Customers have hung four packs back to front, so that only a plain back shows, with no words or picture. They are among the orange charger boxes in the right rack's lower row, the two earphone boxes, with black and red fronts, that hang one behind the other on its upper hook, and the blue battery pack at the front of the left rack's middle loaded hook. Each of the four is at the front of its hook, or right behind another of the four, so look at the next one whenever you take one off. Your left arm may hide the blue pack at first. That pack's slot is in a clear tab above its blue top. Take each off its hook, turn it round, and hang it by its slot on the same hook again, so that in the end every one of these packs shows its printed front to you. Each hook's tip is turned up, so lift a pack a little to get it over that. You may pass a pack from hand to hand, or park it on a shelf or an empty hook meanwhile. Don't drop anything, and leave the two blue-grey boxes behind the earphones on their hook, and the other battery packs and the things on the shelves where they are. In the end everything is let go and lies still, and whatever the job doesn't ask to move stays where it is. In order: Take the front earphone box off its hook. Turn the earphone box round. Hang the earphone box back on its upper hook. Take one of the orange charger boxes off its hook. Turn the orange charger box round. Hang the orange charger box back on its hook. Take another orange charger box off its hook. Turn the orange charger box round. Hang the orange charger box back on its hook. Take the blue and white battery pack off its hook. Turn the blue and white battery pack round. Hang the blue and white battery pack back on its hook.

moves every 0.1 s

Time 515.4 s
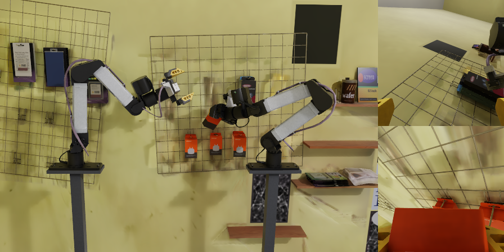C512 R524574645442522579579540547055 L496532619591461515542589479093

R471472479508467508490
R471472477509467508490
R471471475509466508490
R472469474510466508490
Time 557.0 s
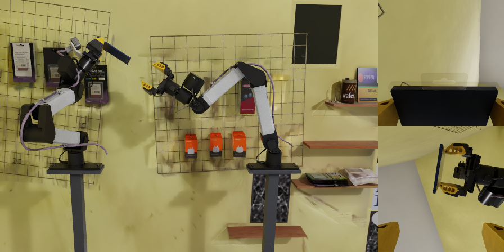C512 R452522607414451516449580468075 L407493617551426543527466410080

L512505500498512499490
L510503499498511499490
L509501496500510499490
L510501496500511499490
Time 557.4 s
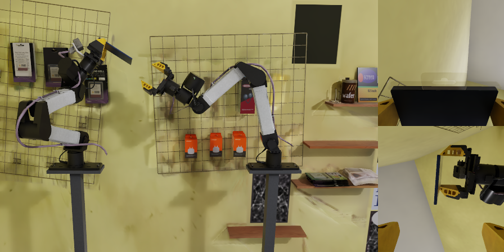C512 R452522607414451516449580468075 L410493615554424537518468407080

L510503498499511499490
L510503498499511499490
L510503498499511499490
L507502499498508499490
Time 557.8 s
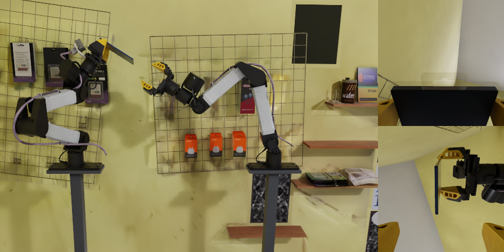C512 R452522607414451516449580468075 L412493614556423530510470405080

L505502501497505500490
L503501502497503500490
L503501502497503500490
L502501501498503500490
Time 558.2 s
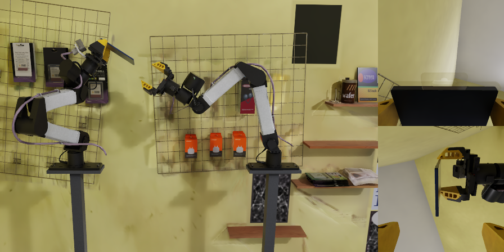C512 R452522607414451516449580468075 L413493614557423529508470405080

L502501501498503500490
L502500502498502500490
L501500502
hold
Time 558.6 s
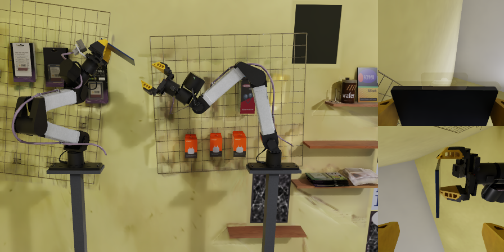C512 R452522607414451516449580468075 L413494614558424530507468405080

hold
hold
hold
R491492502
R481483503501498500500
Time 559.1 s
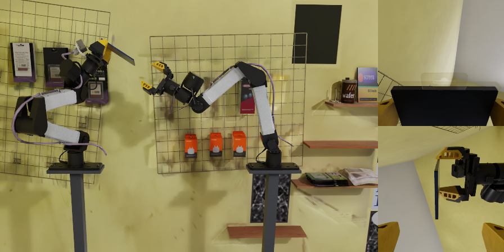C512 R450520607414452516449580468075 L413494614558424530506468405080

R475476504
R470481505501497500500
R460494506501497497500
R453501507500497495500
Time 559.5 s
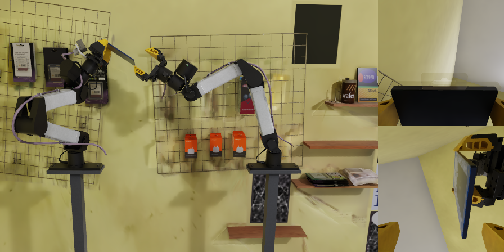C512 R443507607416448514447578468075 L413494614558424530506468405080

R460506507500498496470
R470508507500498497470
R480513506500498497486
R485516506500499497500
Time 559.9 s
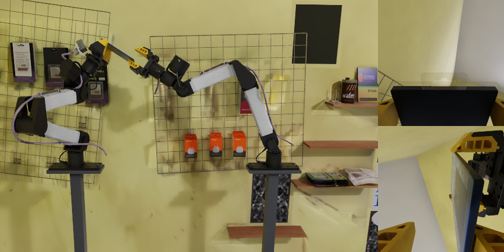C512 R437504608415448513447579468046 L413494615558424530506468406080

R487518506500499497500
R488518506500499497500
R488518506500499496500
R488518506499499496500
R489517505499499497500
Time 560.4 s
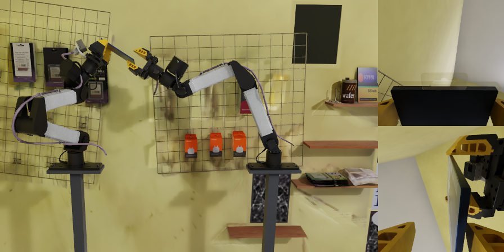C512 R435506608415450513448579468045 L413494615558424530506468406080

R493512504
R497506502
hold
R501497500
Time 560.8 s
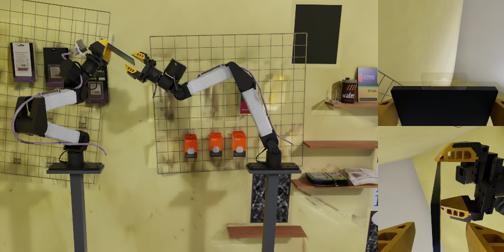C512 R433509609414451513450580467045 L413494614558424530506468405080

R501498500
R501498500
hold
R501498500
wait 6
R501499500500500500460
R501499500500500500460
R501499500500500500478
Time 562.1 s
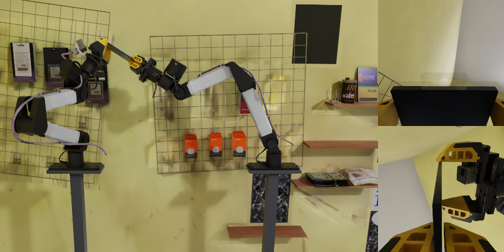C512 R433508609414451513450580467005 L413494614558424530506468405080

R500500499500500500495
R500500499500500500495
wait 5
L500500500500501500516
L500500500500501500516
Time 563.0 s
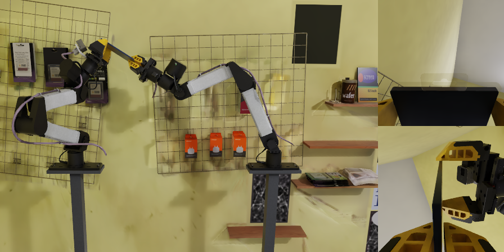C512 R433508609414451513450580467005 L413494614558424530506468405088

L501501499500501500511
hold
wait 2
L494509496
L489517493
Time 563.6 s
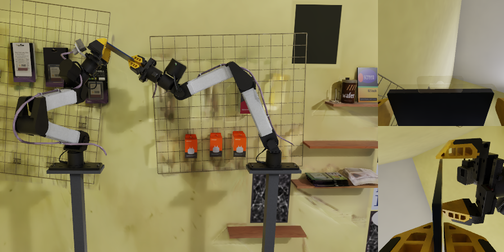C512 R433508609414451512450580467005 L412493613557423528507471405093

L491520495
R500500501512508498496 L495525499495504501500
R500500501521514497496 L495525499494505501500
R500500501526517496496 L495525500494504501500
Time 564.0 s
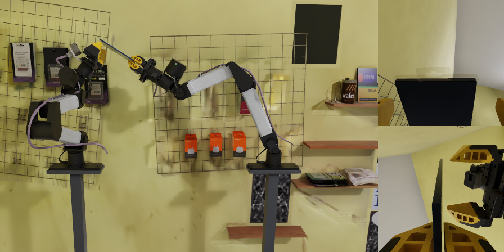C512 R433508609414451512449584479005 L408497610556422527509474404093

R500500501526517496496 L496524501493505501500
R501500501522515496496 L498521503493505500500
R500500501534522495496 L499517505492505500500
R501500501547530493496 L500514506493504500500
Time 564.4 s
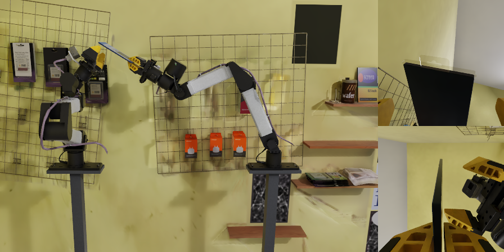C512 R433509609414451513452587511005 L408500609558423527507472404093

R501499501558537492496 L500511505495502500500
R501499500564540491496 L500511506495502499500
R501499501567542490496 L499510506496501499500
R501499501568543490496 L499510505497500499500
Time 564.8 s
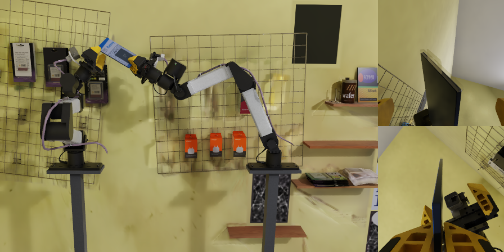C512 R432511610415450513474563573005 L408501610558423528506470405093

R501499501568544490496 L499507504
R502498501569544491496 L499504501
R502498501569543491496 L501499502
R502498501569543490496 L503496503
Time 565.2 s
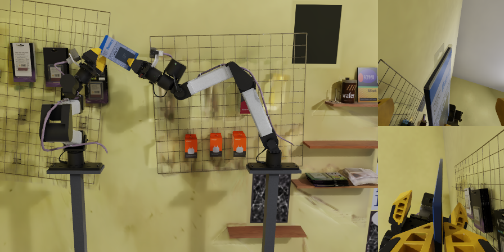C512 R432511611415449513513502599005 L408503611558425530505466406093

R502498500550531493495 L502495500
R502498500550532493496 L500489496505497499500
R502498500553534493495 L500486496505497499500
R502498500561538492496 L500486495505497499500
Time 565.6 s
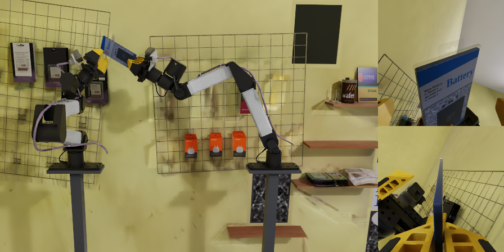C512 R433511612415448511540451577005 L409504614559426532504463407093

R501498500565541491496 L499485493506497499500
R501498500548530493495 L497484491507497499500
R502498499530518496496 L497484491506498498500
R501498500514509498496 L498485492505498498500
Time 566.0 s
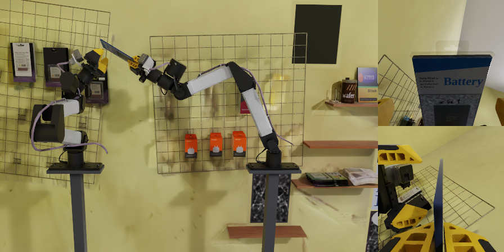C512 R433510613415448510552422535005 L410504613559426531505464407093

R501498499507504499496 L498486493505498498500
R501498500503502500496 L498489494504498499500
R502498500 L498494497503499499500
R502498500 L499497498
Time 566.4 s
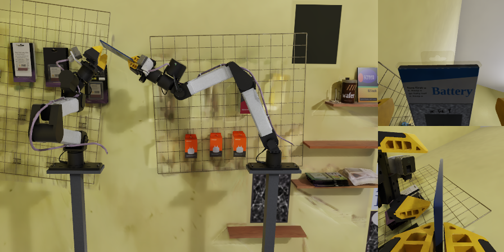C512 R433510613415448510552420530005 L409500611558423529505469405093

R502498500
R501498500 L500501503
R501498500 L500501504
R501498500 L500501503
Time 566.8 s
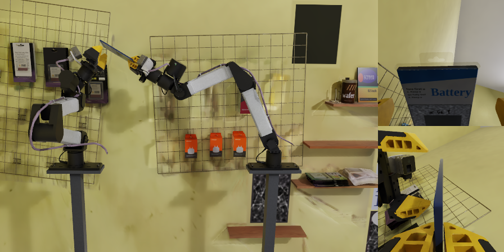C512 R433510613415448510552420530005 L409500611557423529505469405093

R502498500
R501498500
R501498500
R501498500
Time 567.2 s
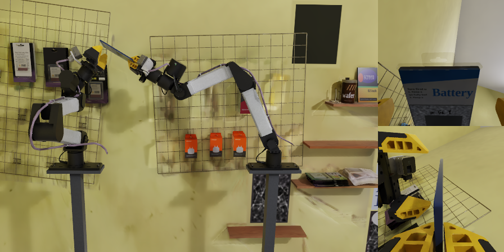C512 R433510613415448510552420530005 L409500611557423529505468405093

R501498500
R501498500
R501498500
R501499500
R501498501
R501499501
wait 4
L505495505
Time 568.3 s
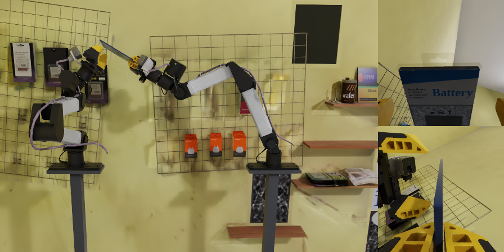C512 R433510613415448510552420530005 L409500611558423529505468405093

L508490510
L506490508
L501494506501496499500
L498496502502496498500
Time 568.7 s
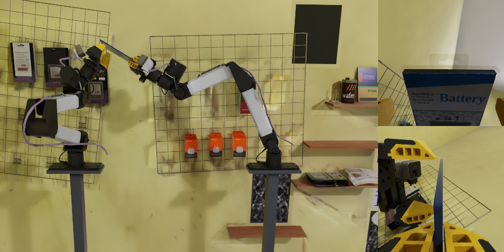C512 R433510613415448510552420530005 L411499614559425529504467406093

L497495499502497498500
L497495499501498498500
L498496498
L502491501
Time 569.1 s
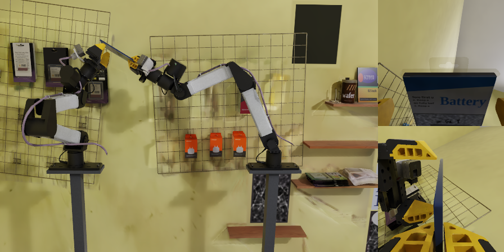C512 R433510613415448510552420530005 L411498615558424530505467406093

L506486503
L505487502502498499500
L502494504501497499500
L500500505500497500500
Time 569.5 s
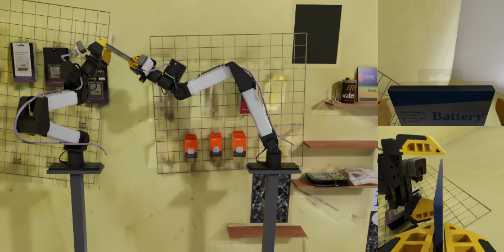C512 R433510613415448510552420530005 L413495614557423528505468405093

L500501504
L500501504
L501501504
L501501503
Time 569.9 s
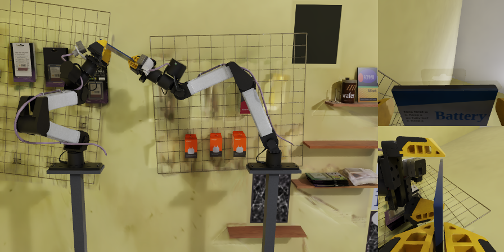C512 R433509613415448510552420530005 L413495615557423529505468405093

hold
hold
L500500500500500500475
L500500500500500500475
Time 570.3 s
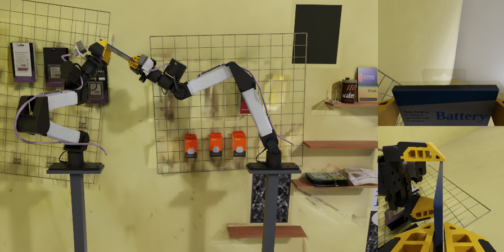C512 R433509613415448511552420530005 L413495615557423529505468405081

L500500500500500500487
L500501500500500500490
L500501500500500500490
L500501500500500500490
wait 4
R500500499501500500540
R500500499500500500540
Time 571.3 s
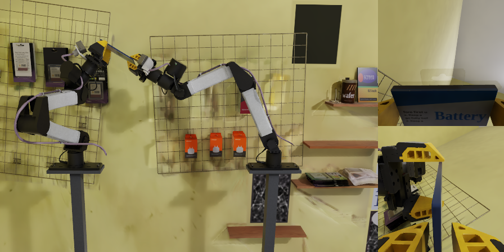C512 R434509613416448511553421530031 L413495615557423529505468405080

R500501499500500499535
R499503500500500499512
R498504501500500499505
R497505500
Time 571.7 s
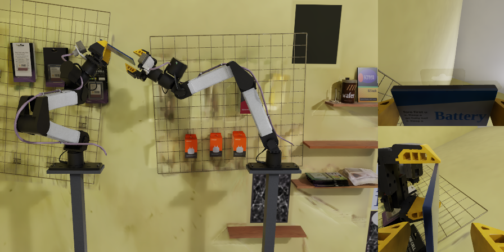C512 R434508613416447511554421530054 L413495615557423529505468405080

R497505500
R497505500
R510513498500500499520 L497499501
R523521496500500499520 L494496502
R532524495500500499510 L492495502
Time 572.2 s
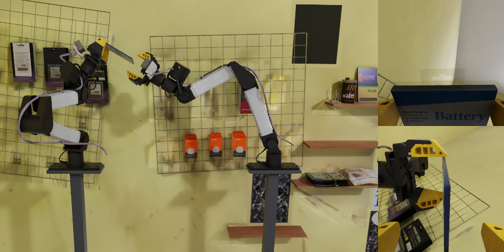C512 R438514613415449511552420530074 L411494615555422529508470405080

R524510497 L497498502497503501490
R526506497 L497497502497500502490
R530511496 L495494500499494503490
R535518495 L491492500500489504490
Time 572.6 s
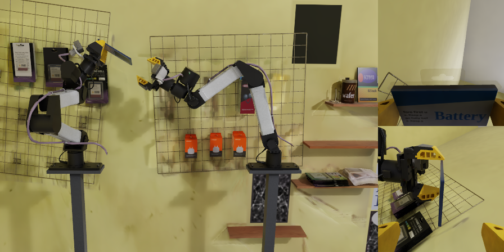C512 R448519612415448511553421530074 L409495619555425537514465407080

R523513496 L493490493503492503490
R511505497 L492487490505489503490
R503500498 L489488494503485504490
R502498499 L485488495503479505490
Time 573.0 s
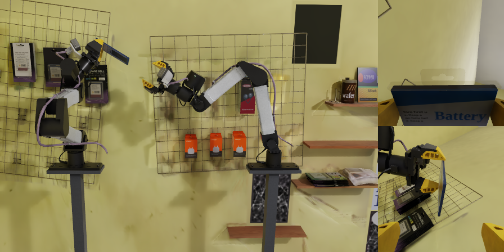C512 R452521611415448511552420530074 L404494621550427546528463411080

R502498499 L485487494503478506490
R502498498 L486488494503478507490
R501498499 L486489494502477507490
L486491495500478507490
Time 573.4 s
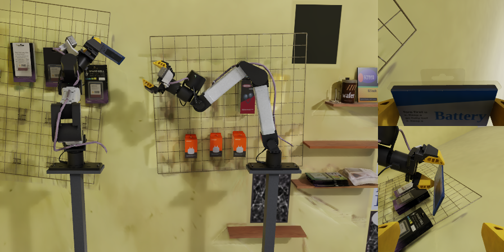C512 R453521611415448511553421530074 L398493624539431561551461424080

L487492494501478508490
L487493495499478508490
L489495497497479508490
L489496496496479509490
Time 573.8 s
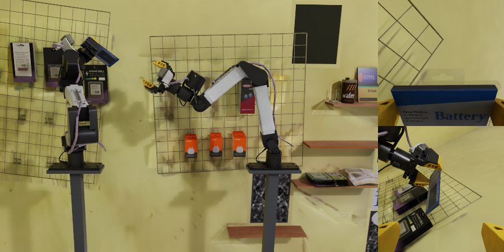C512 R453521611415448511553420530074 L390494627525439575570457442080

L489495495497479510490
L488497496495479510490
L489499499493481510490
L489501500492482511490
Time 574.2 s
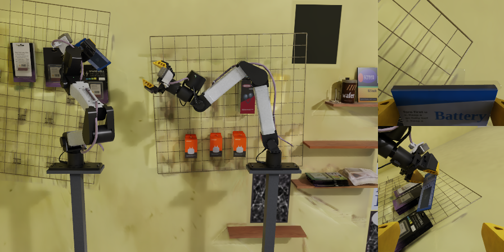C512 R453521611415448511553420530074 L382496629507448585583455466080

L489502500491483512490
L486505503489483512490
L484507507487485512490
L481509510485487513490
